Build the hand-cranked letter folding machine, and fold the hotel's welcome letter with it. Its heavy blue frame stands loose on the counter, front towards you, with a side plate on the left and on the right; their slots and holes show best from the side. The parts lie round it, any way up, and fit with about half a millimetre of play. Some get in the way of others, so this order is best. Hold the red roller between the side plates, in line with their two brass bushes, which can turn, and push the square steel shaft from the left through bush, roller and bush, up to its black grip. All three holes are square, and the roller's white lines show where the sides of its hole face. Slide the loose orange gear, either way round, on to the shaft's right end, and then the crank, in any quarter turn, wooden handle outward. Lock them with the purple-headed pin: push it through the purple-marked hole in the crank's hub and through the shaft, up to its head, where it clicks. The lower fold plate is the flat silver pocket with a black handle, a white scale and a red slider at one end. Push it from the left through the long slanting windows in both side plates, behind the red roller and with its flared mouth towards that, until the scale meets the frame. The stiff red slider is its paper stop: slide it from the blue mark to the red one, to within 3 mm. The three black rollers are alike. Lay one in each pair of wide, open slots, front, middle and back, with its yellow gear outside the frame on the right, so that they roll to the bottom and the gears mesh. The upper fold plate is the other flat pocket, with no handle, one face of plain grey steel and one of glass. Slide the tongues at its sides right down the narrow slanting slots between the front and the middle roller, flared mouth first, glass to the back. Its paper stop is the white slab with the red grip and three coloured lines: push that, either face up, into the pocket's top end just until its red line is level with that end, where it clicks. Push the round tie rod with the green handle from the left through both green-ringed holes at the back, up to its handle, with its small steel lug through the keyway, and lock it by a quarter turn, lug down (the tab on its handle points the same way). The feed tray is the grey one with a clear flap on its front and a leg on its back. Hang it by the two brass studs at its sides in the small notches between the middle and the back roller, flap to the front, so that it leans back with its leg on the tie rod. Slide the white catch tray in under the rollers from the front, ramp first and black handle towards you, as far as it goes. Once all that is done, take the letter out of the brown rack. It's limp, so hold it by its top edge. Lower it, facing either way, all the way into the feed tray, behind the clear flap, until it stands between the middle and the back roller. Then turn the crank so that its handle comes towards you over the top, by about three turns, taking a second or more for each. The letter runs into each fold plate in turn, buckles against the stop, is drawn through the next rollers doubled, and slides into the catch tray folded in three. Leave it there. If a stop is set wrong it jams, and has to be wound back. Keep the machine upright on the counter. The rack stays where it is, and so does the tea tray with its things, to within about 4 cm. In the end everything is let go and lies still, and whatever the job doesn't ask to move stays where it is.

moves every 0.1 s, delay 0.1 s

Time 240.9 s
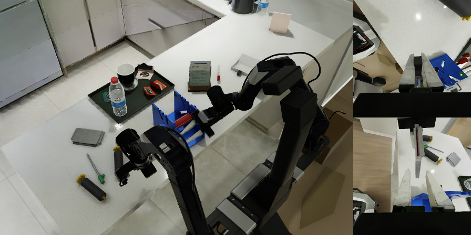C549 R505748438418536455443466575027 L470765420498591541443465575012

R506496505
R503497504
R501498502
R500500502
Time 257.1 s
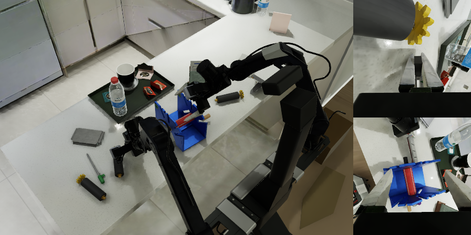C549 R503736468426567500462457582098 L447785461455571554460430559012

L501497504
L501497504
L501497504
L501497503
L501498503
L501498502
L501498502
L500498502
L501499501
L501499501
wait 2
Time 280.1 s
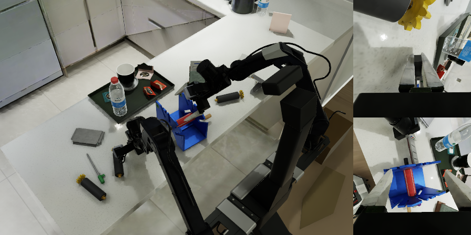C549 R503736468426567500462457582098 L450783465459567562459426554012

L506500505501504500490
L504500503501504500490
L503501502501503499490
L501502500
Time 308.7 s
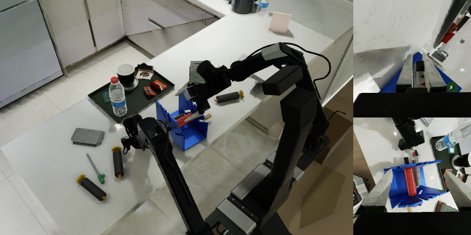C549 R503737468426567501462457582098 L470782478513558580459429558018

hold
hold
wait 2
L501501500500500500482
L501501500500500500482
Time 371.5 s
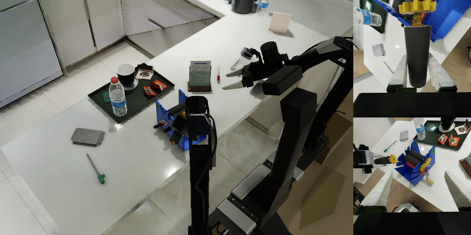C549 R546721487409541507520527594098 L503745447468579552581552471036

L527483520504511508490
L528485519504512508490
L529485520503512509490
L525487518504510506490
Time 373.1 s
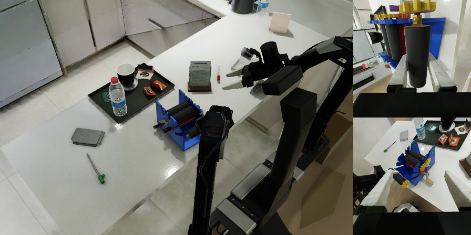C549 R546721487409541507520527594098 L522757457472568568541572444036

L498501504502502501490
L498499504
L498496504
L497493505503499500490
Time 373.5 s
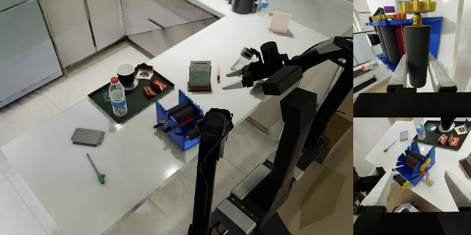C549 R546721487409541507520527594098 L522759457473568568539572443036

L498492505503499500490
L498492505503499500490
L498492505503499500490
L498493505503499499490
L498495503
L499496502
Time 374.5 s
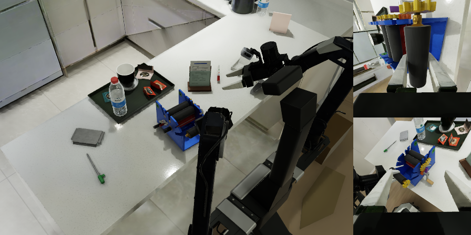C549 R546721487409541507520527594098 L521757458472566569539574445036

L496504504
L492508509501500500490
L489510512
L490512510
L493511510
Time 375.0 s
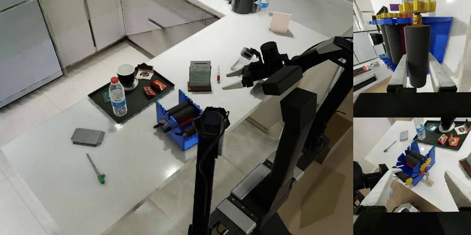C549 R546721487409541507520527594098 L519760461472566570540574446036

L493511510
L493511510
L492511510
L493510510
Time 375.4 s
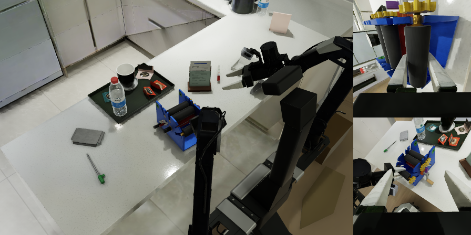C549 R546721487409541507520527594098 L516764465472566570540574446036

L493510510
L493510510
L494508509
L495507507
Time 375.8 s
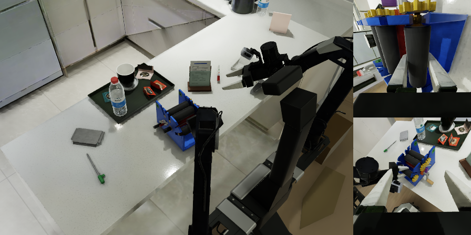C549 R546721487409541507520527594098 L514767468472566570540574446036

L497504504
L497504504
L496505505
L495506506
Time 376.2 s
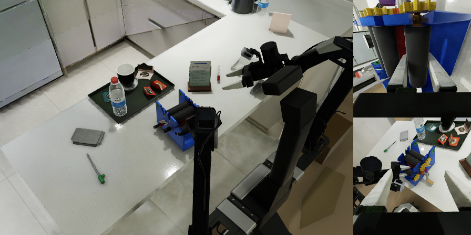C549 R546721487409541507520527594098 L513768470472566570539574446036

L496505506
L498503503
L499501502
hold
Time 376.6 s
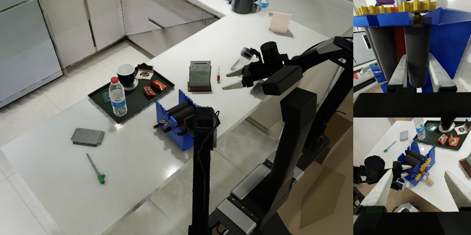C549 R546721487409541507520527594098 L512770471472566570539574446036

hold
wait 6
L499500500500500500522
L499500500500500500522
L500501499499500500514
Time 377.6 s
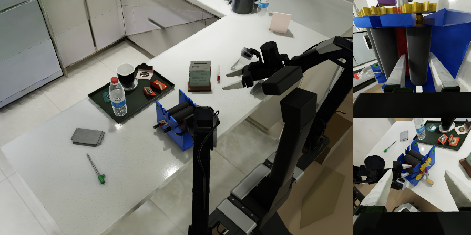C549 R546721487409541507520527594098 L512769472473565571540575447048

L501505496
L500505497
L500504497
L500504497
L505493487
L509482477
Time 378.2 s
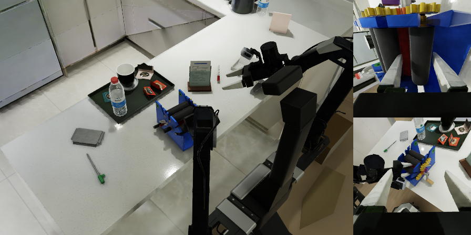C549 R546721487409541507520527594098 L511768471472565571540575447055

L514474472
L515472472
L510485482
L505496492
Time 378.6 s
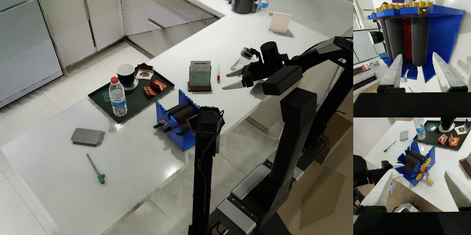C549 R546721487409541507520527594098 L515758462472564571540575448055

L502503497
L502504498
L502503498
L502503498
L502503499
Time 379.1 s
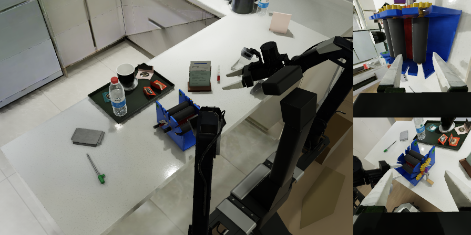C549 R546721487409541507520527594098 L515758461472565571540575447055

L501502499
hold
hold
hold
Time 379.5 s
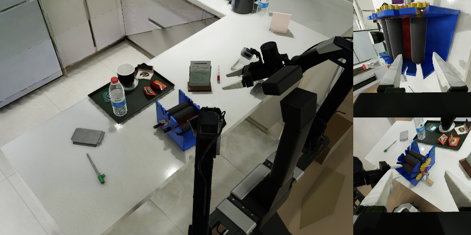C549 R546721487409541507520527594098 L516759461472565571540575447055

hold
L500499485503496499540
L500499470506492497540
L501500462507491497528
L496500463509489497509
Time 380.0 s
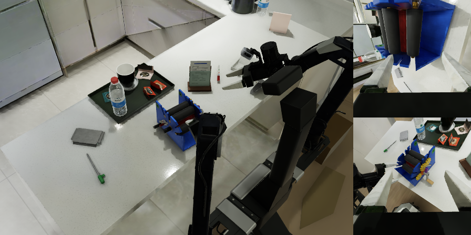C549 R546721487409541507520527594098 L515759452467562571547576456096

L491502464510488496500
L481504476510487496500
L474505488510486496500
L466506498511484496500
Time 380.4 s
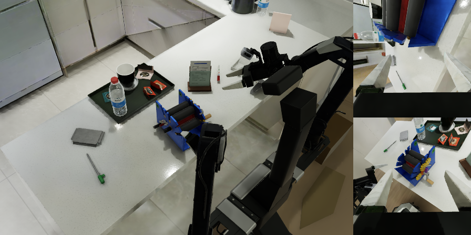C549 R546721487409541507520527594098 L511759443459554574557578474098

L462509501510484496500
L461509503510484496500
L462508503511484496500
L462508504511484495500
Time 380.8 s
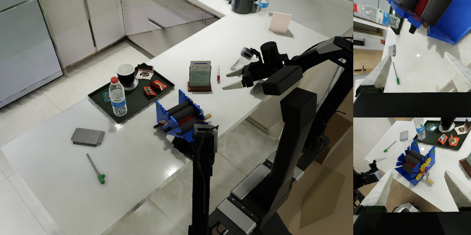C549 R546721487409541507520527594098 L498762444447546572565576500098

L462509504510485495500
L461507504511484496500
L461506505512484496500
L462506505511484496500
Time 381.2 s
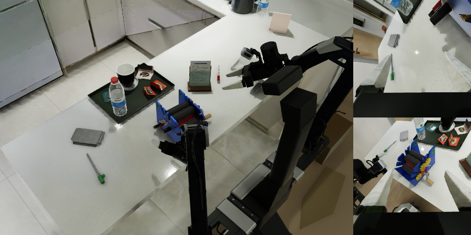C549 R546721487409541507520527594098 L484765445436540566568569525098

L461506505511484496500
L462505506512485496500
L461506505512484496500
L461506505511484496500
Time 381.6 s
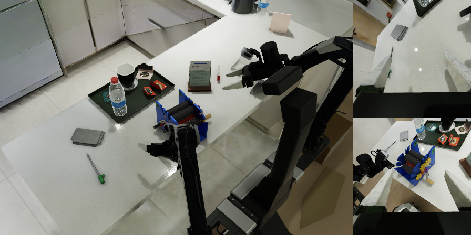C549 R546721487409541507520527594098 L470768447425535557565558550098

L461505505511484496500
L461506505511484496500
L462506505511485496500
L462506505511485496500
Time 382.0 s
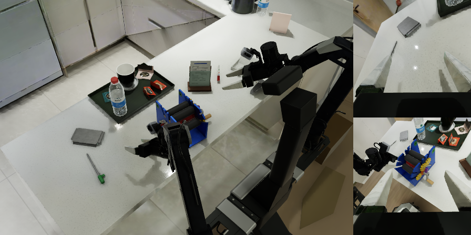C549 R546721487409541507520527594098 L454770449416532544554542573098

L461505505511484496500
L461505507511484496500
L461505509511485496500
L464503516510486496500
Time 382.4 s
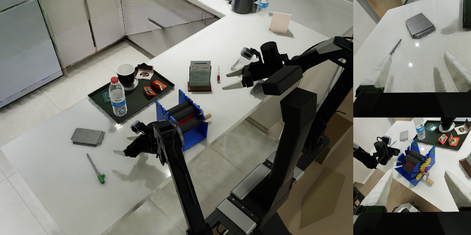C549 R546721487409541507520527594098 L442773451411532532541527587098

L468500521509487497500
L475498521507490498500
L480498519506493498500
L483498516505494499500
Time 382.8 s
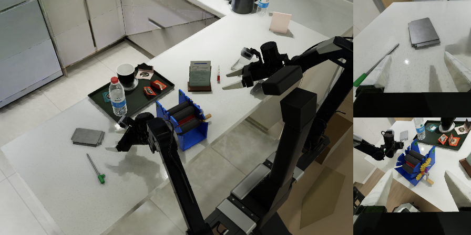C549 R546721487409541507520527594098 L432774459409534522528515595098

L485498513504494499500
L488498511503495499500
L489498509502497500500
L490498506502497500500
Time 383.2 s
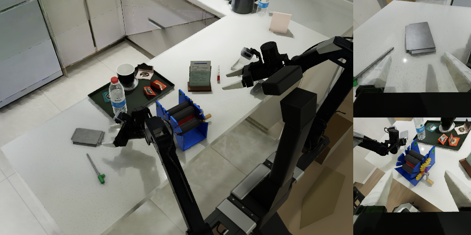C549 R546721487409541507520527594098 L428774464408535518522510597098

L491499504502497500500
L492499504502497500500
L492499505502497500500
L492499505501497500500
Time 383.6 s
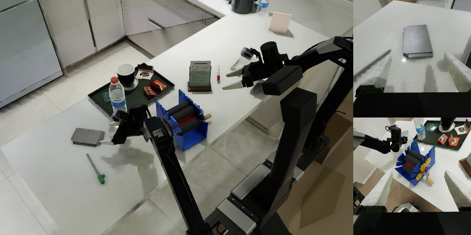C549 R546721487409541507520527594098 L425774467408536515519507598098

L494499502
L495499500
L496499498
L496499498
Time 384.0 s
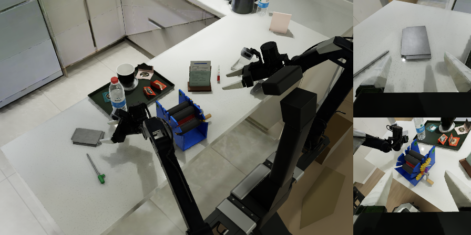C549 R546721487409541507520527594098 L425774468408536515518507598098

L497499498
L497499498
L497500499
hold
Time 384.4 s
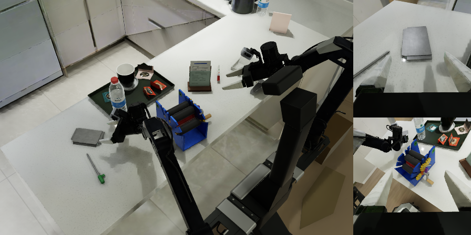C549 R546721487409541507520527594098 L424773467408536514517507598098

hold
hold
hold
L490510501
L482518502
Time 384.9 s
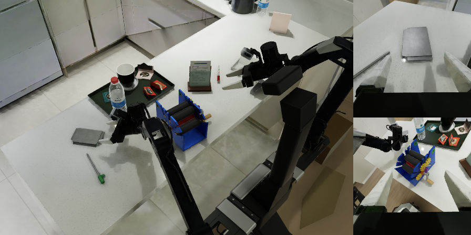C549 R546721487409541507520527594098 L423774468407535514517506598098

L479522500
L481518500
L485511503
L488507504
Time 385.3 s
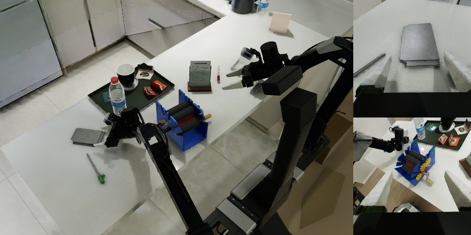C549 R546721487409541507520527594098 L416781467407536513516507598098

L491505503501500500500
L495503502
L495504501
L494503502
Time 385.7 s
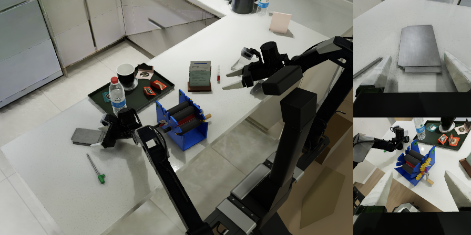C549 R546721487409541507520527594098 L413783468407535513516506599098

L493502502
L492502502
L493503502
L496502501
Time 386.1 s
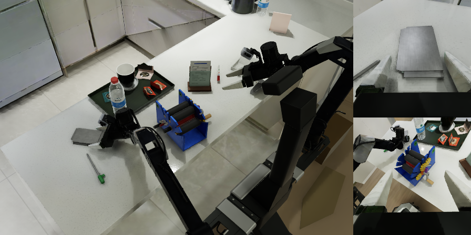C549 R546721487409541507520527594098 L410784469407535513516506599098

hold
hold
hold
L500500501500501500470
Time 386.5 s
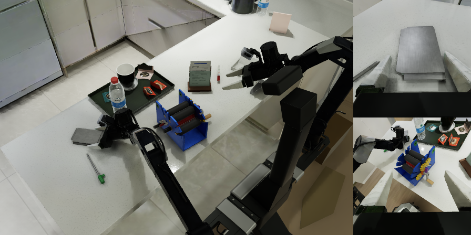C549 R546721487409541507520527594098 L409784468407535512516506599098

L500500501500500500470
L500500500500500500483
L500500500500500500489
L500500500500500500489
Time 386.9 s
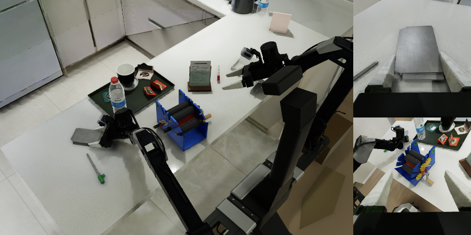C549 R546721487409541507520527594098 L409784469407536513516506598080

L500500500500500500489
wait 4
R494498497495501499460 L501485500
R488497495490502498460 L502470500
R484496493488502499460 L502459501
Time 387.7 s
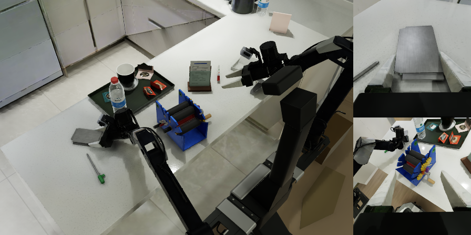C549 R544720487410542506522534591064 L410783468408538512517509598080

R484496493488502499469 L512455502505503500490
R484496492488502498481 L522453502509505500490
R484495493489502498494 L528454503510506501490
R484495493489501498500 L532460504510507500490
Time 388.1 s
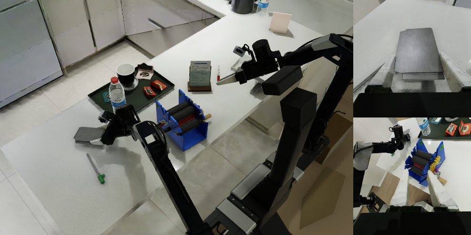C549 R539719485410544502526548584033 L415775466410541517522507597080

R484496493489501498500 L534466502510507499490
R485496492489502499500 L533468500509507499490
R485496491488502499500 L533466501509507500490
R484496492488501498500 L533464501510506500490
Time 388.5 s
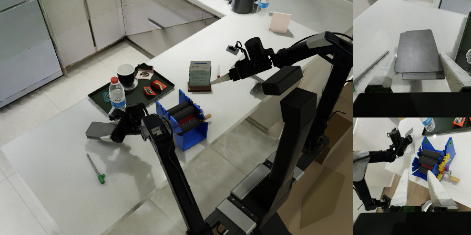C549 R533717482411546497530562572033 L430767465415543530533498595080

R484496493488501498500 L533464502511507499490
R484495492488502499500 L533465502510507499490
R484495491489502499500 L533465501510507500490
R484496491489501498500 L533466501510507499490
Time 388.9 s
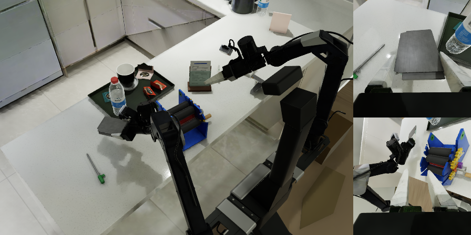C549 R527716480412547493534572561033 L441761464419544540540491591080

R484496492488501498500 L534466501511507499490
R484496493488502499500 L534465501511507499490
R485496492489502499500 L533465501511507499490
R485496491488501498500 L534466501511507499490
